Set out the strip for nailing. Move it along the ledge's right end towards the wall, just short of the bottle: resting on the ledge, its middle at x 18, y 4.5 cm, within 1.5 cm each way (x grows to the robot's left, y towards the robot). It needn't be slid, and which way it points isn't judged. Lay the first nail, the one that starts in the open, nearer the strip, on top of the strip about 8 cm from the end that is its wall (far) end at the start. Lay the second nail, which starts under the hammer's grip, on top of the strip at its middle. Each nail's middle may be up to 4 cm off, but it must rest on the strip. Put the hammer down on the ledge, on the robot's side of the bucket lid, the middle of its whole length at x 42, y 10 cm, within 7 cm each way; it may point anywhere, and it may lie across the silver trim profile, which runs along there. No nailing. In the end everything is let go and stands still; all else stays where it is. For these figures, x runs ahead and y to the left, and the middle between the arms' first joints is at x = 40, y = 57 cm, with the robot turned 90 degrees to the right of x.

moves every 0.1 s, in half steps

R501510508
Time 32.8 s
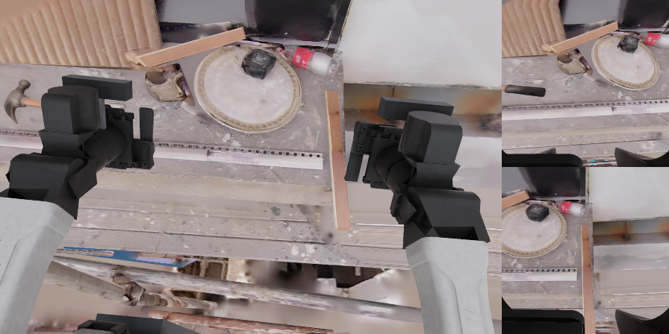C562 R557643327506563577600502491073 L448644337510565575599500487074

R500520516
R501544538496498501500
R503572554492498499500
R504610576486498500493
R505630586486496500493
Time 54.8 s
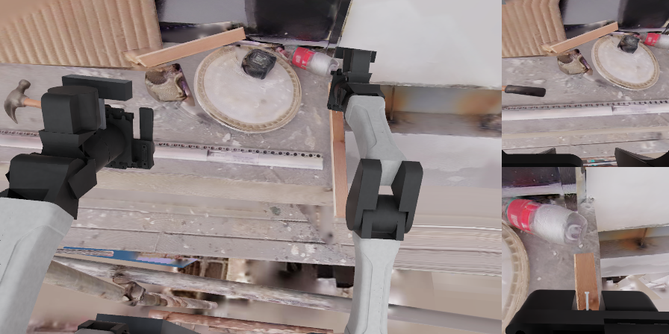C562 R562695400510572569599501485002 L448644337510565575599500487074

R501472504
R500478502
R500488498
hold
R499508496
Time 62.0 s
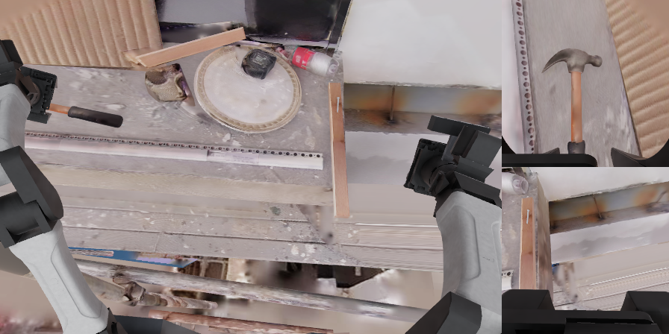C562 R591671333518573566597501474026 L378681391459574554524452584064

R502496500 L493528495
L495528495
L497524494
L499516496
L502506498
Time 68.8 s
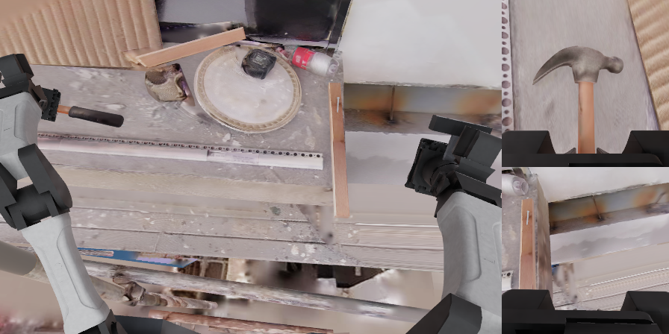C562 R591671333518573567596501474026 L371700398457575550522455587023

L501386494512500498490
L499386496512500500490
L499386496512500500490
L499386496512500500490
L499386496512500500490
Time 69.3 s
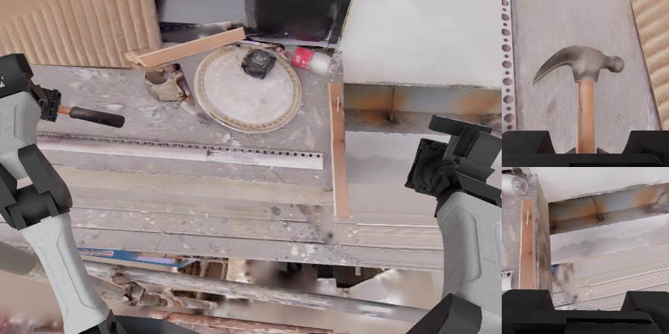C562 R591671333518573567596501474026 L371700398458577549521456587023

L496388499514500502490
L490388503517498506490
L488392514519498508490
L483394524524498511490
L476400535528498514490
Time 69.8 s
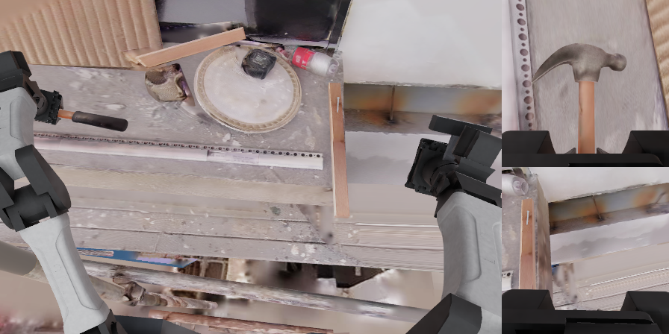C562 R591671333518573567596501474026 L375697393464582544520461590023

L475406540530498516490
L475420542528498514490
L477442537524498513490
L480472531517498510490
L485498522511498507490
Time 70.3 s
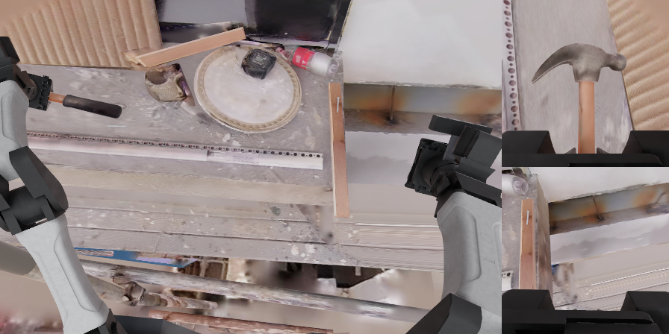C562 R591671333518573567596501474026 L374685397460575553522452585023

L488510514504498503490
L491516507
L495518505
L496520503
L498520500
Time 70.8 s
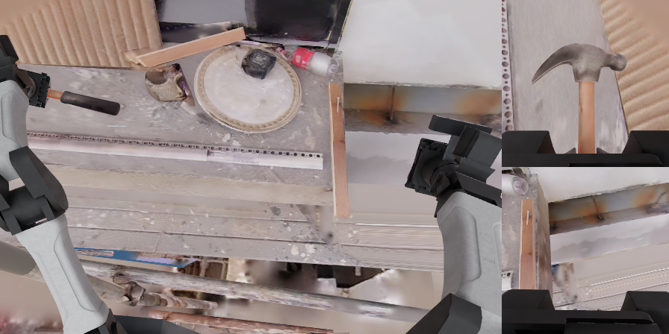C562 R591671333518573567596501474026 L372683398458573555523450583023

L500522498
L500524498
L499524496
L499522496
L502522498
L511498489
L522472481
